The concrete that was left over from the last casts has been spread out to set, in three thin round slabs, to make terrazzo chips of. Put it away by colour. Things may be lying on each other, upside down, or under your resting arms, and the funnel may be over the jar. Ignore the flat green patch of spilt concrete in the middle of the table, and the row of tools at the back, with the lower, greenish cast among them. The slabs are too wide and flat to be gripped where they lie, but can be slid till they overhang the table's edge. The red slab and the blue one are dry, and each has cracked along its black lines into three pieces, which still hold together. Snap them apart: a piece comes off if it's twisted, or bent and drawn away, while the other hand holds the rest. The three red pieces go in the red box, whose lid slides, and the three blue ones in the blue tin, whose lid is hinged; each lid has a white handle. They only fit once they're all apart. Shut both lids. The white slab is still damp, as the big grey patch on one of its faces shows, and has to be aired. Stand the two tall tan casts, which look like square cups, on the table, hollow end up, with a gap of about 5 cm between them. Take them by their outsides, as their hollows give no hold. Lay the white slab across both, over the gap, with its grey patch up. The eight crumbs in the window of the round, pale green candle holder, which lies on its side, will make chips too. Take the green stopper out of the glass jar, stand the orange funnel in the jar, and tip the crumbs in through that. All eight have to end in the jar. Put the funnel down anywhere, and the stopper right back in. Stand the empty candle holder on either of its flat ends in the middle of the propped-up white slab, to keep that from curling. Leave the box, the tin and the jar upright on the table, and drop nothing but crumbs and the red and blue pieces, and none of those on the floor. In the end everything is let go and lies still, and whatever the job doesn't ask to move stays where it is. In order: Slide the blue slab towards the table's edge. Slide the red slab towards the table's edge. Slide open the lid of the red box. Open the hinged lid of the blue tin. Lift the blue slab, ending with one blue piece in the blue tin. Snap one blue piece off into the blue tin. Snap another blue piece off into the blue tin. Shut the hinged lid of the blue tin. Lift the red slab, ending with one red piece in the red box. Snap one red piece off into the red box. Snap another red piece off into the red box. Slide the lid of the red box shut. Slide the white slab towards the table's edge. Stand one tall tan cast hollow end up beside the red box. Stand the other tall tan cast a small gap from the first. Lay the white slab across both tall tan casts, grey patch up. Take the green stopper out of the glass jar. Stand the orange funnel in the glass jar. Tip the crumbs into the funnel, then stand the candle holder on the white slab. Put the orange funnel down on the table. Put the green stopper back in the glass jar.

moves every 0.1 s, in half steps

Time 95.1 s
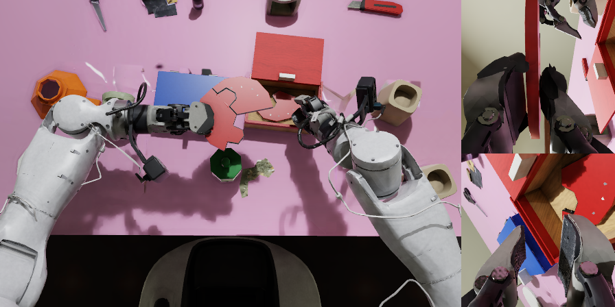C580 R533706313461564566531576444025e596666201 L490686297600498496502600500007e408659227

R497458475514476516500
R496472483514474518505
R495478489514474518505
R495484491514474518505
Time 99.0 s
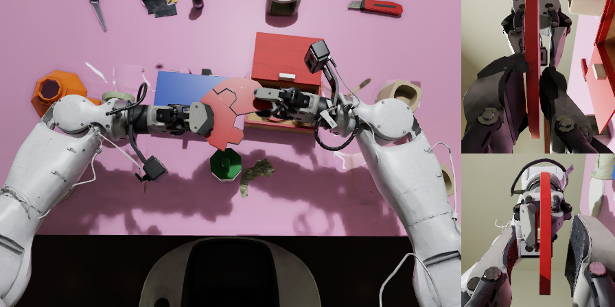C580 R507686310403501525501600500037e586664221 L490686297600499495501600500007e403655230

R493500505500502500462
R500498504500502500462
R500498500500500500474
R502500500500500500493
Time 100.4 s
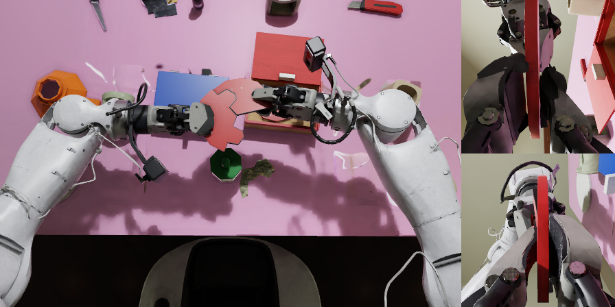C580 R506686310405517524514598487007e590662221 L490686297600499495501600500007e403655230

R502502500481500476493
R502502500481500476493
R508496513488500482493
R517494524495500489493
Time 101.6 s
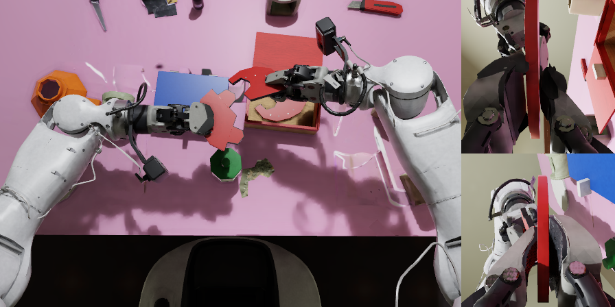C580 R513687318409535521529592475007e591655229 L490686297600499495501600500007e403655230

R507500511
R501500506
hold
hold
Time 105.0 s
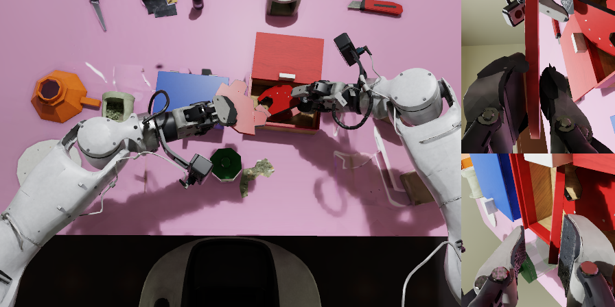C580 R532710318422558524556581483025e595653228 L500689302595518527486598487007e397657221

R537468490 L524510499493484511493
R544460485 L527514509490476515493
R539468493 L524508501493484509493
R541474495 L525504497495488507493
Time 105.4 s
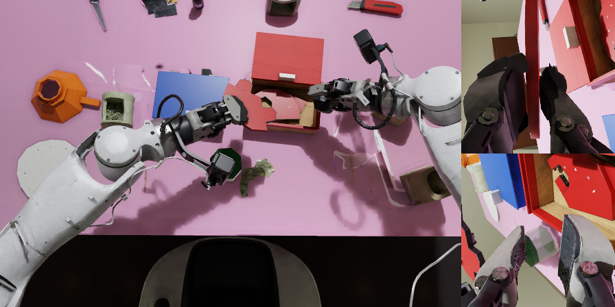C580 R539704316422558524556581483025e601650225 L504691304588527539480596479007e399658219

R551470492 L521512507493482511493
R569462496 L530508504493482511493
R540474499 L518504498495490505493
R540476501 L518504498495490505493
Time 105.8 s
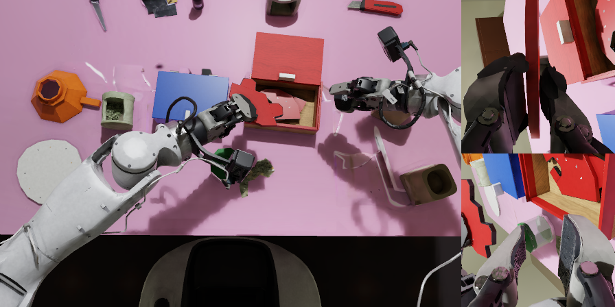C580 R549699315422558524556581483025e605647223 L508692306582534547477593473007e402661219

R551470498 L520512504493484511493
R572462503 L528506505493482511493
R548474502 L520504500497488506493
R520490502 L524506503495484509493
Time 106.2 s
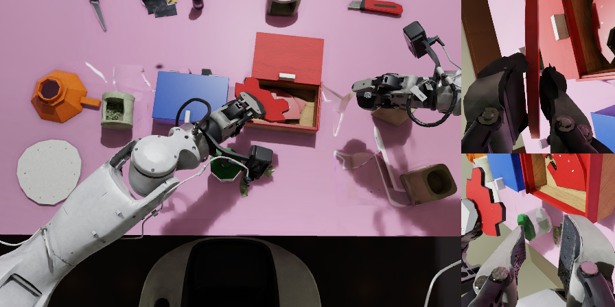C580 R559694315422558524556581483025e608644223 L511693307573542554474590466007e409664219

L529514510490474515493
L545508508488472515493
L543510507488472515493
L541512511488470517493
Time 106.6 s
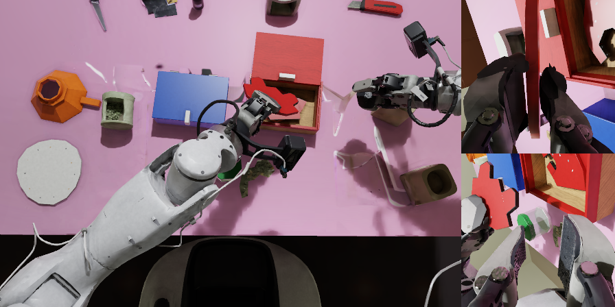C580 R559694315422558524556581483025e608644223 L518696310555554564472584453007e424668219

L539514513488470517493
L540522515488470517493e599498514
Re508488501 L540532517488470517493e598486520
Re508488501 L534542518492480513493
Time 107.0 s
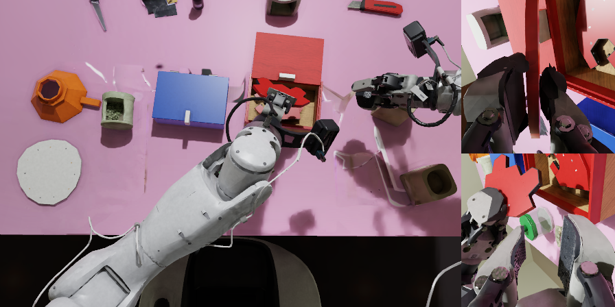C580 R559693315422558524555582483025e609643223 L525700313534564569475577441007e443668221

R504502498 L524548515495490505493
L508548515497494506493
L509536511499498506493e509488521
L507526509e501488522
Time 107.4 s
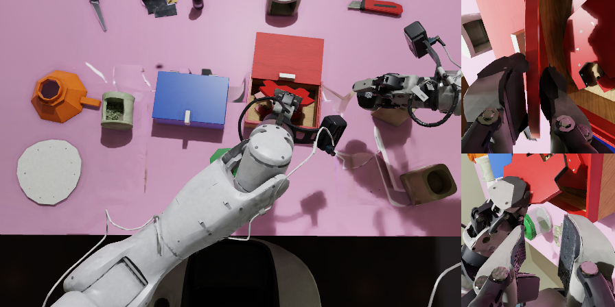C580 R559693315422558524555582483025e609642223 L529708316530566569476575439007e448666224

L501524510
L497524508
L499520506
L502514504
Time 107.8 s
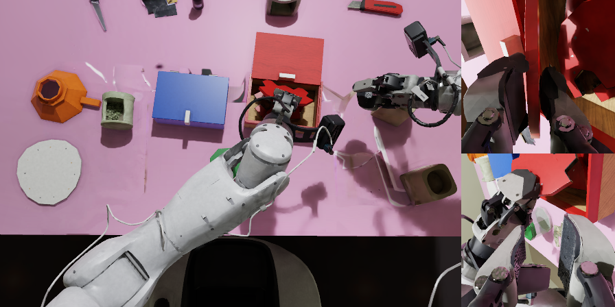C580 R559693315422558524555581483025e609642223 L529712317529566569475575439007e448665226

L502514504
L502514504
Re506490503 L502512504
Re506490503 L502506502
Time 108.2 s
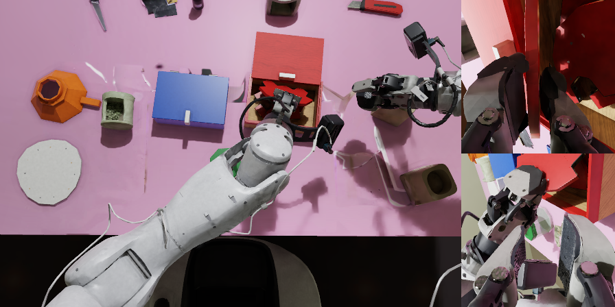C580 R559694315422558524555582482025e609642223 L529714318529566569475575439007e449664226

Le495496509
Le495496509
L496502503
L496502502
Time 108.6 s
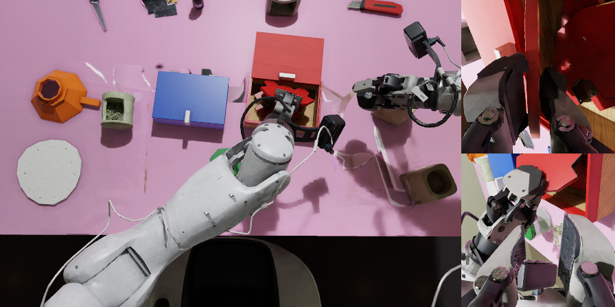C580 R559693315422558524555581483025e610641223 L529714318529566569475575439007e449664227

L496504502
L496504502
L496502502
L496502502
L496502502
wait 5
R485506510504502484505 L500500500500500500519
R470512518510504471505 L500500500500500500519
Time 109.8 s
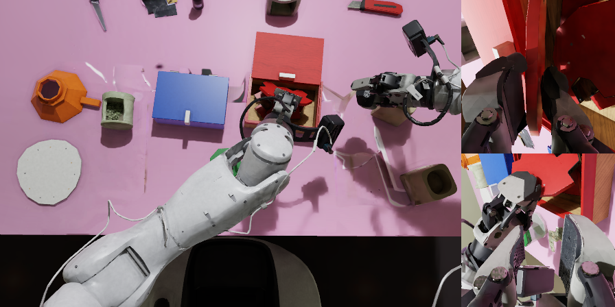C580 R558695317427563527561577483028e610641223 L529714318529566569474575439016e448664227

R455510519512500465508 L500500500500500500515
R458514517510500465505
R457512519510502467508 L492478481
R458512517510502467506 L484456462
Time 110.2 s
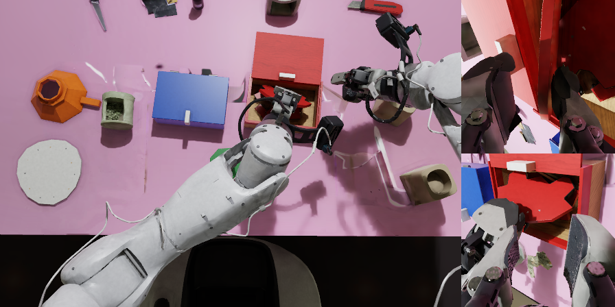C580 R551698321446577534578561486037e609640225 L527712316528566569474575439025e447665226

R471506511506500481500 L492466467
R469504510506500481505 L488468468498498496500
R472512519508504471505 L475460461e464514480
R467506510506498481500 L482468468e469508490
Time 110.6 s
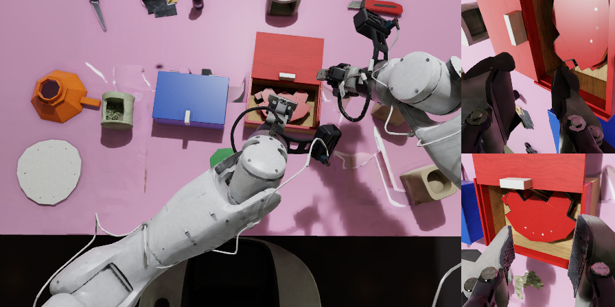C580 R545699324460583538587548487043e606640229 L524704310528566569476575438025e441668222

R473504509506498485505 L466486478495498493505
R480508514507502479505 L444498477489494489505
R466508512507500479500 L426500479488490486500
R477504507506500487500 L454500484493492491500
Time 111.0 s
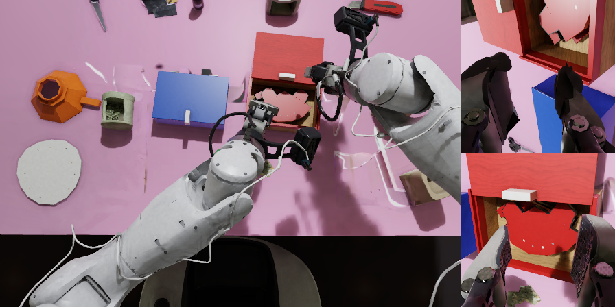C580 R541701326471586542592536488048e602640234 L514703306530568566483573433029e432670217

R481504508504502486505 L451502486493492491505e451500488
R480508512504502480505 L442504483490492487505e437498486
R470508514507500479500 L423504487489490489500
R481506510506500485500 L449502488493494491500
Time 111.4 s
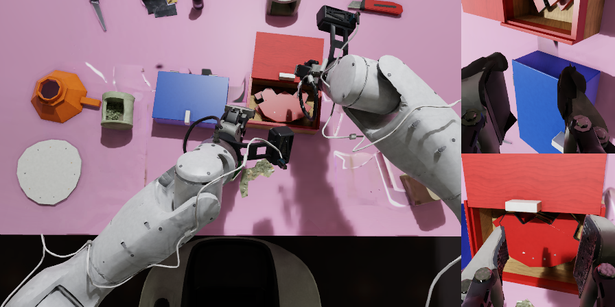C580 R537702328483587545596525488052e597641238 L502703303532570564493569428033e422670214

R481506510506502485505 L449504488491494489500
R482508512506504481505 L440504483490492487500
R472508513505502478500 L423506485488488486500e432488476
R481506510504500484500 L451504486491494491500e447486490
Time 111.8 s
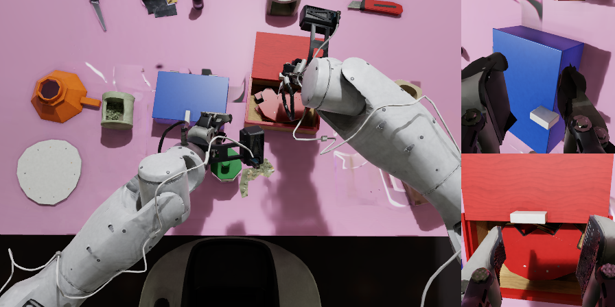C580 R533703330495587549598513487057e591641242 L491704300535572560502564423033e413669208

R481504510504500484505e466506516 L445502491493494493508
R482508512506502481505e457508519 L439502485490492487508
R471512511504502480500 L423506485490488487506
R481510508504502484500 L449504490493492491500
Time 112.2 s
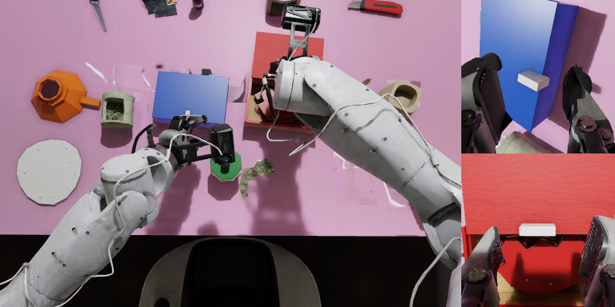C580 R530704333507585553599500487062e583642245 L479704298537572558511559420041e404666203

R488506501e474526495 L449506488493492491505e456480481
R497508496 L439504485489492489500e447474475
R500504498 L421506484487490488500
L447502488493494491500
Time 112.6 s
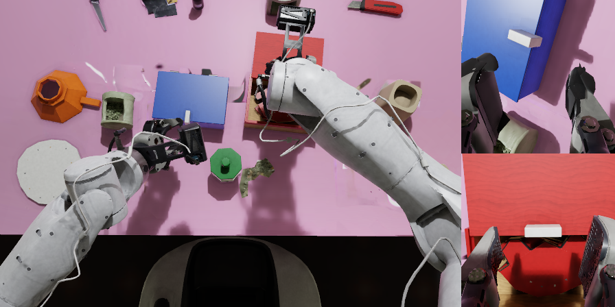C580 R529705333508584553599499486062e581645245 L468705296540573555520552417045e395661199

L445506487493494493500
L440506483489492489500
Re493516491 L423506485488488486500
Re491520489 L447504488491492491500
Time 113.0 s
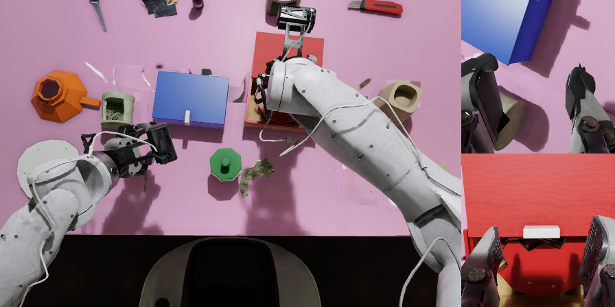C580 R529705333509584553599499486062e580646244 L456705293543573553529544415045e388657193

R498504498 L445506487493492493508
L437506484489492489508
L422510482487490488506e457454477
L445508489491492493500e467464486
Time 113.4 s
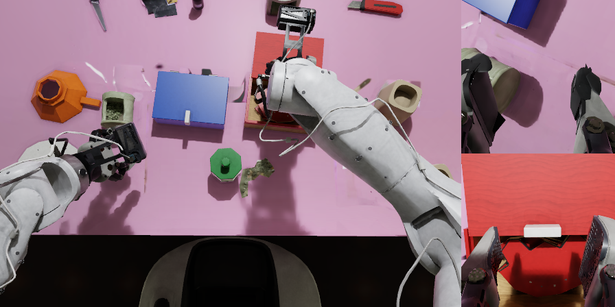C580 R529705333508584553599499486062e579648243 L445706291546573550536536414053e382650189

Re493514491 L443508487491492493505
Re491518491 L437506484490492487500
R497502496 L420510482487490488500
L443510487491492493500
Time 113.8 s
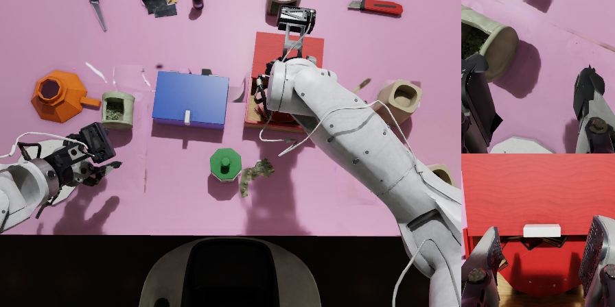C580 R529705333509585553599499486062e578650242 L433706288550572548543527414057e377644185

L445508487491492493500
Re491514491 L437506484489492489500e473456493
Re489518489 L419508484487490488500e468448494
R496502498 L441510487491492493500
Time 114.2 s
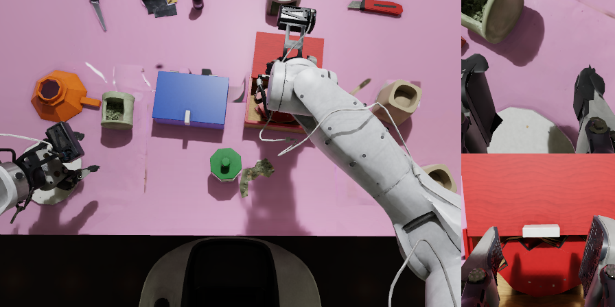C580 R529705333509584553599499486062e577652241 L421707286553571546549518415057e373637184

L445508485491492493508
L438506482489492489508
Re489514491 L425508485489490489505e477452507
Re485518488 L445508489491492493500e476452513
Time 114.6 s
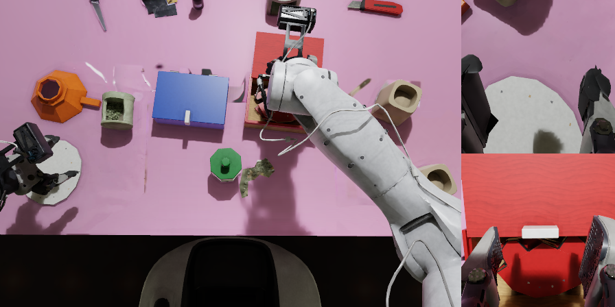C580 R529705333509584553599498486062e576653240 L410707284556570544555509417065e370631184

R496504498 L451510486491494495505
L460508485491494493505
L459508489493494495500e489470511
L468504494495496495500e486464516
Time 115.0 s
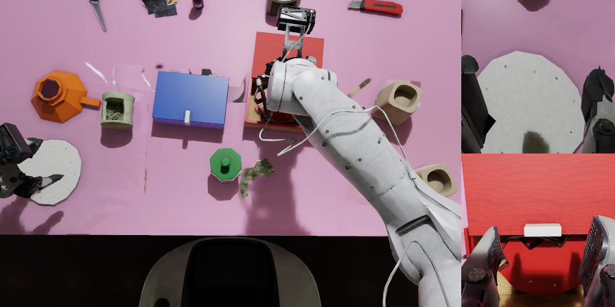C580 R529705333508585553599499486062e575655239 L403708282558569543558502419069e368626186

Re487514490 L473508491494496497500
Re485516490 L479506491
R497504496 L485504492497498496500
L485502494e492474515
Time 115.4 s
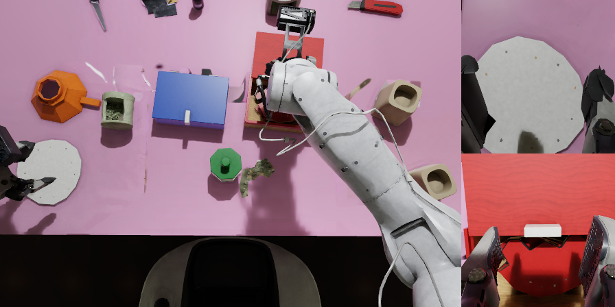C580 R529705333508584553599499486062e573656238 L399708281559569542559499420069e366623187

L484502496498498498500e490468519
L481504494496498500500
Re487512492 L489504495
Re487512492 L494502497
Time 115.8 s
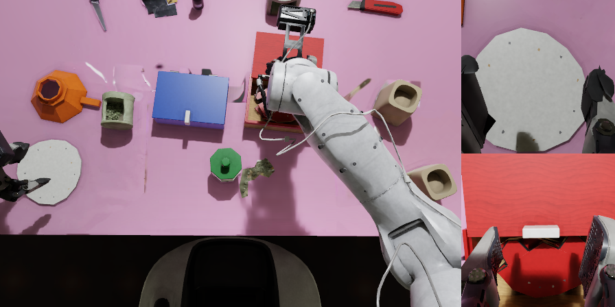C580 R529705333509584553599499486062e572657238 L397708280559569542560497420069e365619190

R496502498 Le497492508
Le497492508
hold
hold
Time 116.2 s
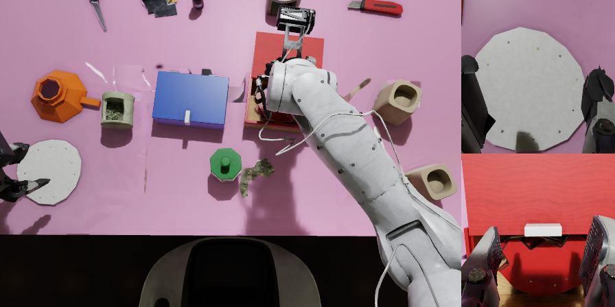C580 R529705333508585553599499486062e572658237 L396709280559569542560497420069e365618190

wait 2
R504516500510498499500
R504528502518498498500
R505540493516498498500
R503532494510500497500e484534462
